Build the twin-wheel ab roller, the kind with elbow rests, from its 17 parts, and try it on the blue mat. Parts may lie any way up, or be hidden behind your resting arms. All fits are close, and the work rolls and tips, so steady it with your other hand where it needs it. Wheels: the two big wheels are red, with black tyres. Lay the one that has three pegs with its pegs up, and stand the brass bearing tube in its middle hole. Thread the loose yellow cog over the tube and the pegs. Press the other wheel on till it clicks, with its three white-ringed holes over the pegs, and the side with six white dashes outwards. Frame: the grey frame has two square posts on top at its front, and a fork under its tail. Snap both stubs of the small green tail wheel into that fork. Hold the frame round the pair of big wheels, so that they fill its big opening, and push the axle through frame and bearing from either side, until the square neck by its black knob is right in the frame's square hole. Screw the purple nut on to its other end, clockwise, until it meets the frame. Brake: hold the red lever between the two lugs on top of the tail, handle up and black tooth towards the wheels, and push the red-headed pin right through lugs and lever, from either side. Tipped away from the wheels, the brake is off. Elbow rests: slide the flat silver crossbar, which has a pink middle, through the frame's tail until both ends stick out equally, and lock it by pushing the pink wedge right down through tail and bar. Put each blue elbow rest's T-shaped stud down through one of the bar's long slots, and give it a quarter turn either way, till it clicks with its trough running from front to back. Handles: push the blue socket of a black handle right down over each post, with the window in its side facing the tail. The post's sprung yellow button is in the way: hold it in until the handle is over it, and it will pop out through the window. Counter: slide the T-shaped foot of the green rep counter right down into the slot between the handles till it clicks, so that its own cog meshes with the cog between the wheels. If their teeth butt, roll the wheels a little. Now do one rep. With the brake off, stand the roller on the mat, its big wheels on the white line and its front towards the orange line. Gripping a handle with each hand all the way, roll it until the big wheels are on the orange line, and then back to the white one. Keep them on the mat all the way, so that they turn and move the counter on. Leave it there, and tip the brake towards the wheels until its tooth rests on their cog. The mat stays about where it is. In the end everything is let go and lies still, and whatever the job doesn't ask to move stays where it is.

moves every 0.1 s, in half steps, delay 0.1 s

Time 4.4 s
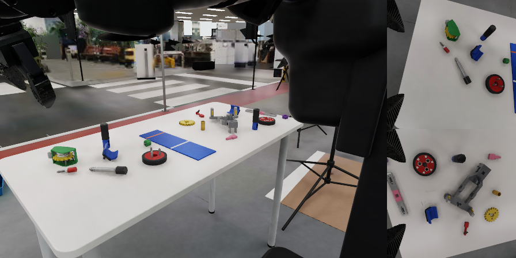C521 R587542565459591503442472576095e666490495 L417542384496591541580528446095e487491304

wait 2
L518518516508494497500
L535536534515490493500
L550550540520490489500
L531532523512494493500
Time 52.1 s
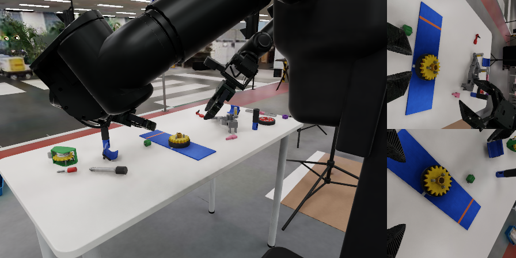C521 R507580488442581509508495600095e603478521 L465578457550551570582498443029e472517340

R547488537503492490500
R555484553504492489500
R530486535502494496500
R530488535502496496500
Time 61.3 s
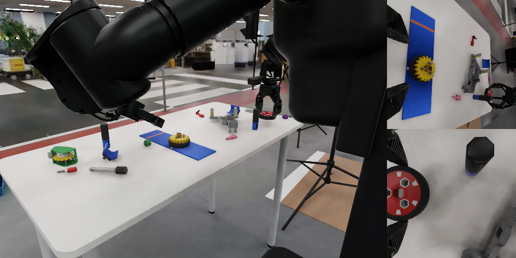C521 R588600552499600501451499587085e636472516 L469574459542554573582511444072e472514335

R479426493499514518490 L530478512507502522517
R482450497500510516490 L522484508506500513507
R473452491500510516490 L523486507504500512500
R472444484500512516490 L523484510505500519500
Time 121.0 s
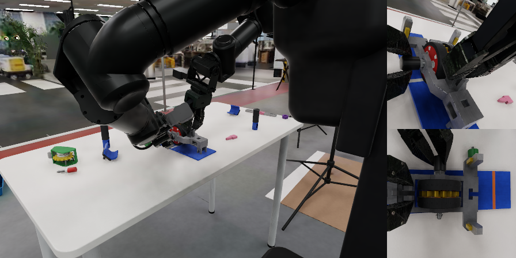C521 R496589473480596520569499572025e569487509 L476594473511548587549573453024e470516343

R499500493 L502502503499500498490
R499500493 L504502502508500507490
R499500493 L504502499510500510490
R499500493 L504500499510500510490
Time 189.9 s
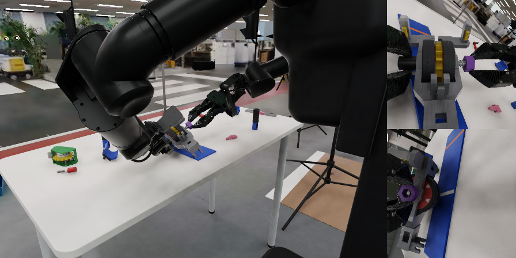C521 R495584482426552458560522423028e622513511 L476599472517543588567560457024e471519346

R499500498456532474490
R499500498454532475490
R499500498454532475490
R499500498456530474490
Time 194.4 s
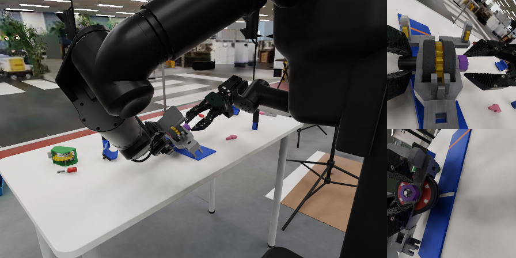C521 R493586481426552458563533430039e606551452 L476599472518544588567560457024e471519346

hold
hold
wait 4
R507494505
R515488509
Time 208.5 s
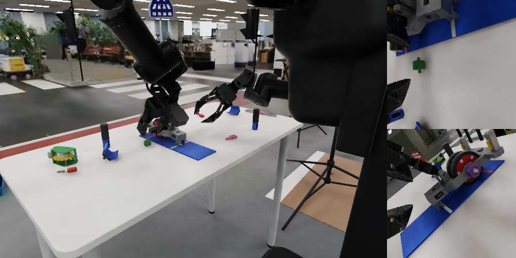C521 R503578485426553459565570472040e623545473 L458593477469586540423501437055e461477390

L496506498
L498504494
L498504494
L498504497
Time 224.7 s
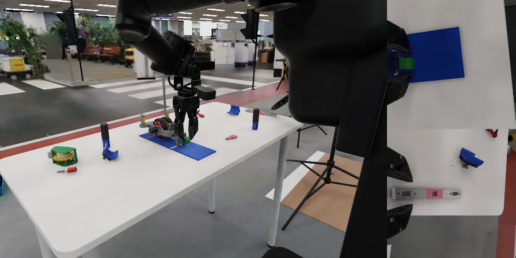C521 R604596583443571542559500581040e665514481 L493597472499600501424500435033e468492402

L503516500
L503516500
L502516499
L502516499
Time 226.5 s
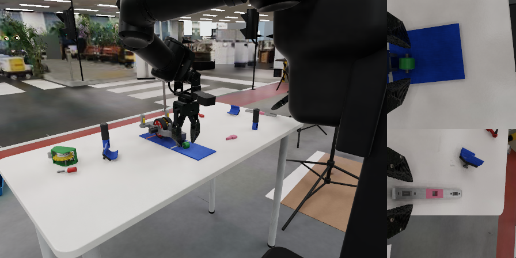C521 R604596583443571542559500581040e665514481 L493601472499600500424500435052e469495402

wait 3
L500488500
L500476500
L498446504507502505500
L498422507512504511500
L496420511519504518500
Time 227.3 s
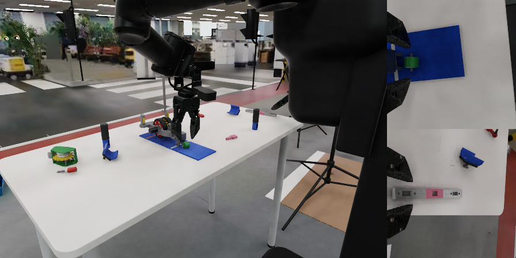C521 R604596583443571542559500581040e665514481 L492595471497600502424499435052e467492400

L495430517525502518500
L497464510518502513500
L497492510512500508500
L495508507511498507500e498518488
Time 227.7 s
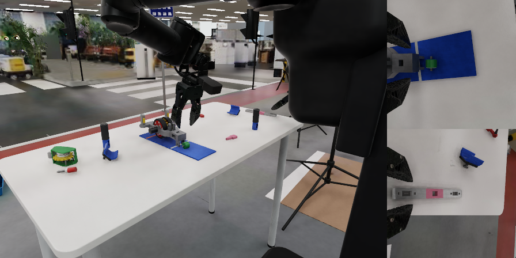C521 R604596583443571542559500581040e665514481 L491584474485598516423499436052e463488394

L497512505509498505500e498520488
L500510503507500505500
L501504504
hold
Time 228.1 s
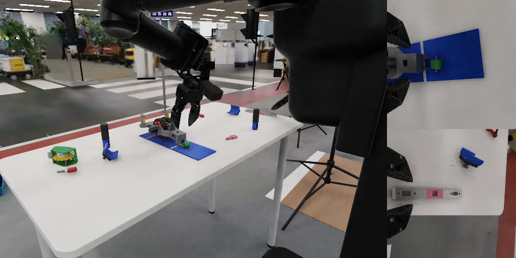C521 R604596583443571542559500581040e665514481 L489585476481596522424500435052e463490393

hold
hold
L498518501
L497530505
L497530502
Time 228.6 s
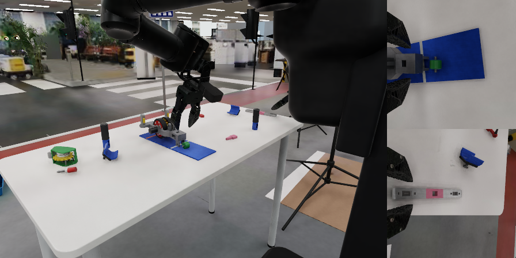C521 R604596583443571542559500581040e665514481 L489587476481596522424500435052e463491393

L497524502
L497520502
L497518502
L498510501
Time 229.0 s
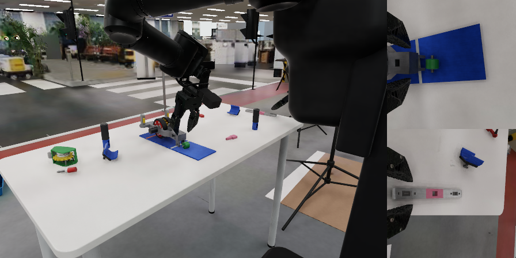C521 R604596583443571542559500581040e665514481 L488592477481596522424500435052e464493394

L498510501
L500512503
L500516503
L500514503
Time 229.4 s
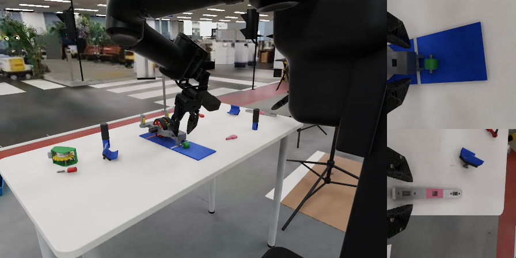C521 R604596583443571542559500581040e665514481 L488594478481596522424500435052e465494395

L498508501500500500460
L500502500500500500460
L500500500500500500460
L500500500500500500461
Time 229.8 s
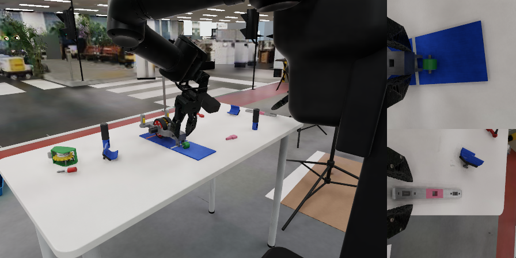C521 R604596583443571542559500581040e665514481 L488595478481596522424500435040e465494396

L500500500500500500461
L500500500500500500461
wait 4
L500486500488500492490
L502472499478500482490
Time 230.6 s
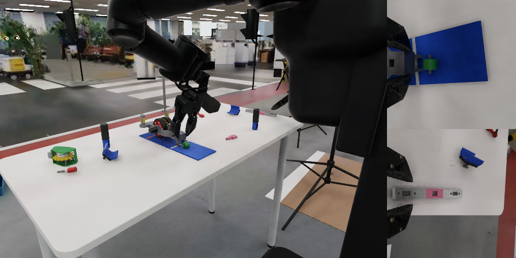C521 R604596583443571542559500581040e665514481 L488595477482596520424499435040e465494396

L493460508477500480490
L488456514478498482490
L494470505490498490490
L499484498
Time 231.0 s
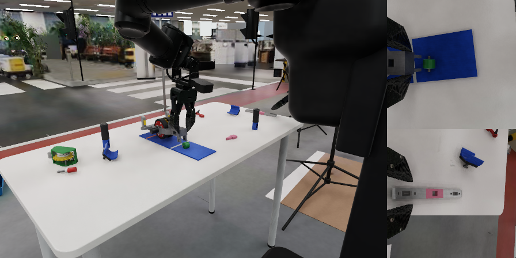C521 R604596583443571542559500581040e665514481 L489590477496600504424499435040e468490402

L508494488500502500490
L508494491
L507494492
L508494491
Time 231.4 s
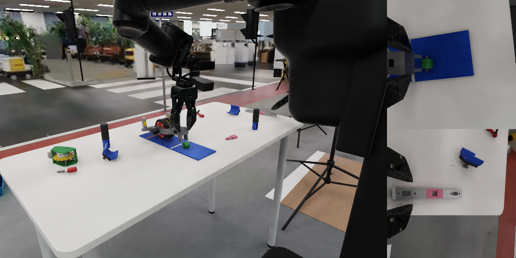C521 R604596583443571542559500581040e665514481 L490589475496600503423499436040e467489401

L508494491
L505494493
L500496497e497508492
L498496501e499508496
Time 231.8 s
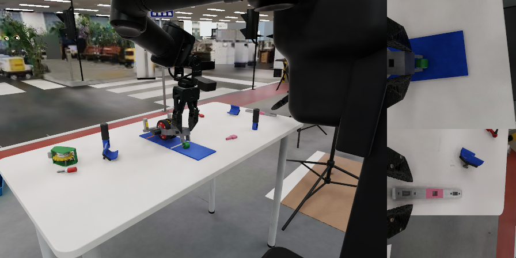C521 R604596583443571542559500581040e665514481 L492589472496600503423499436040e466489400

L501496504
L498496504
L498496504
L498496504
L498496504
L500496503
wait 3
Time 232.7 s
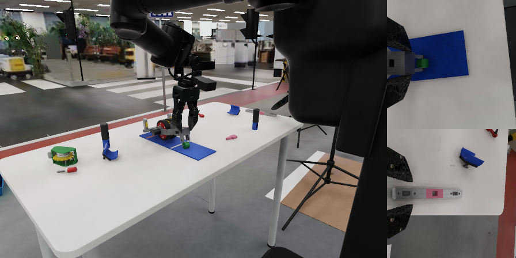C521 R604596583443571542559500581040e665514481 L492588473496600503423499436040e466490399

L500500500
L502500499503500500490
L502506496505500503490
L505510493508500507490
L508514491508500507490
L510518490507500505490
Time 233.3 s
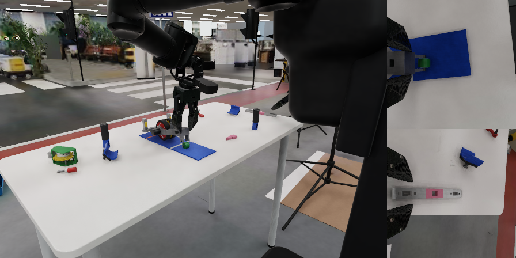C521 R604596583443571542559500581040e665514481 L491589473492599508424499435040e465490397

L507514492
L507508492
L505506493
L505506493
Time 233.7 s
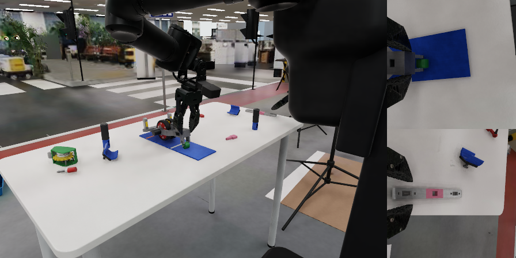C521 R604596583443571542559500581040e665514481 L492590472490599511424500435040e464491395

L503506495
L503506495
L503506495
L503506495
L502504496
L500502497
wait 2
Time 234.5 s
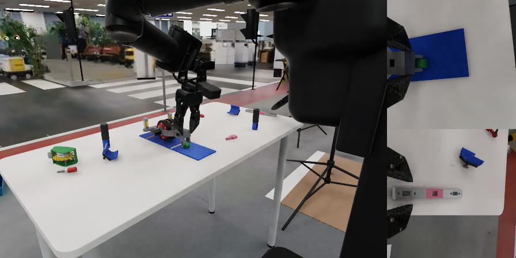C521 R604596583443571542559500581040e665514481 L492590472491599510424500435040e464492395

L502506499505500503490
L503512498509500508490
L505514496510500510490
L505512496509500508490
L503508498507500505490
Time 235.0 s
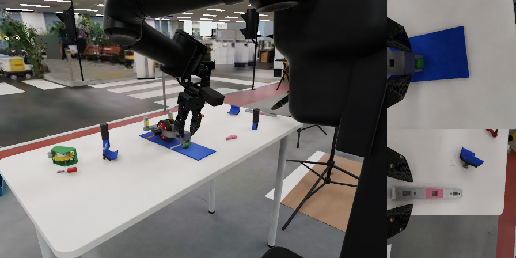C521 R604596583443571542559500581040e665514481 L493593472485598516424499435040e464494393

L503508498507500505490
L502510499509500508490
L502508499507500505490
L503504498
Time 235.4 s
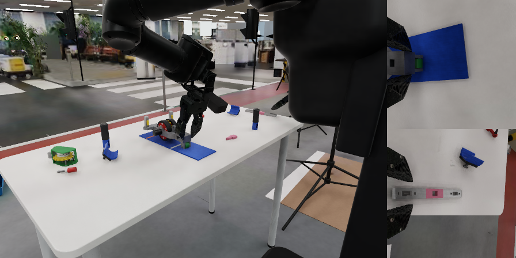C521 R604596583443571542559500581040e665514481 L493594471481596522424499435040e464496391

L502504496
L502504496
L502504499
L502504499
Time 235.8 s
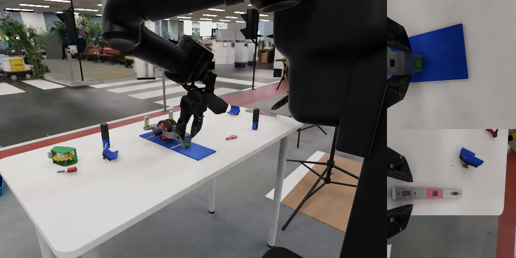C521 R604596583443571542559500581040e665514481 L493594471481596522424500435040e464496391

L502504499
L502504499
L502504499
L502504499
L502504499
L502504499
L502504499
L502504499
L497492502493500495490
L495482507488500492490
L490482510493500495490
L490486513
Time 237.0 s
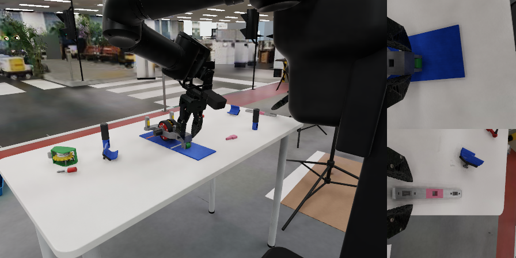C521 R604596583443571542559500581040e665514481 L494594470485598516423499436040e464495392

L493490511
L493490511
L493490511
L494490512
L495492509
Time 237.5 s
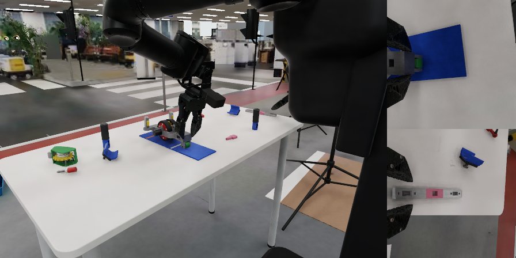C521 R604596583443571542559500581040e665514481 L493593471485598516423499436040e464494393

L497496505
L498498504
hold
hold
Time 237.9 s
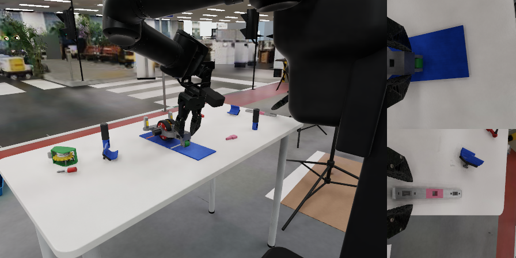C521 R604596583443571542559500581040e665514481 L493592472485597517424499435040e464494393

hold
hold
hold
R523490484 L517502489501496502490
R545482467 L534504478502492503490
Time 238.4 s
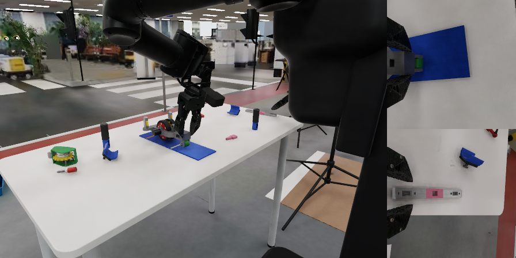C521 R605595582443571542559500581040e665513480 L492592472484597518424499435040e464494393

R536488474 L533508477
R519506485 L533510474500498500490
R508514491 L538512467501494502490
R509514493 L547512463500494500490
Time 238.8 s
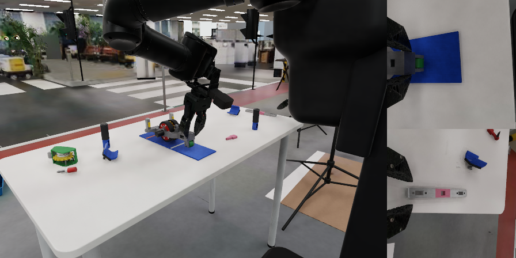C521 R611594578443571542559499581040e669512476 L497592469481596519428499431040e464497391

R506510495 L541512468500496500490
R500502500 L533512474500496500490
L522510480
L521510481
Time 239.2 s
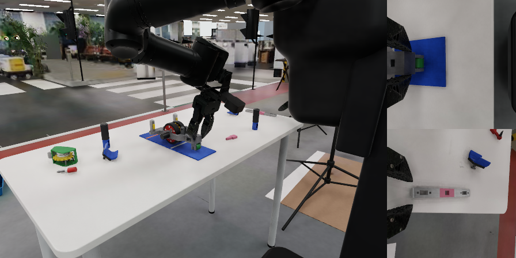C521 R612596578443571542559500581040e669512475 L503593465479596520431500428040e465500390

L521510481499498498490
L522510480
L521510478
L519510479497500500490
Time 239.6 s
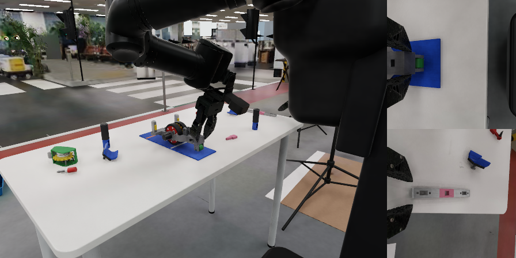C521 R612596578443571542559500581040e669512475 L505593464478595521432501427040e465502390

L522510480497498500490
L519510482
L512508486
L508508488
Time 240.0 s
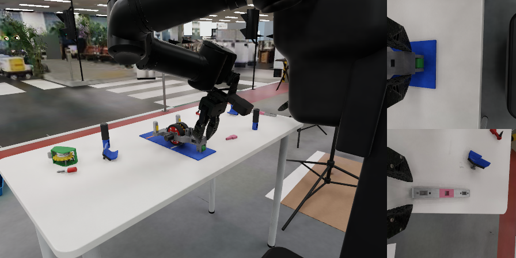C521 R612596578443571542559500581040e669512475 L507593463478595521433500426040e466503390

L508508488
L508508488
L508508488
L507508489
L502504493
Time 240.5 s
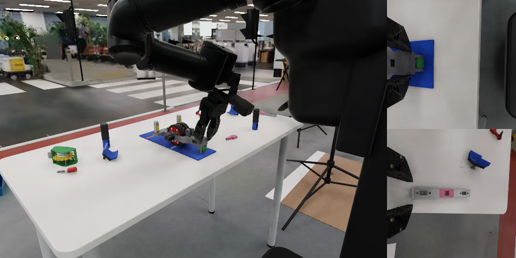C521 R612596578443571542559500581040e669512476 L508594462478595520433500426040e466503390

L502502496
hold
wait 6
R491510505
R483520511
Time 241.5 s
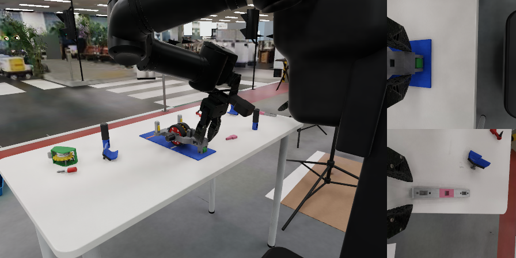C521 R611596578443571542559500581040e669513476 L509594461479596520432500426040e466504390

R480520513
R487510510
R491508507
R491510507
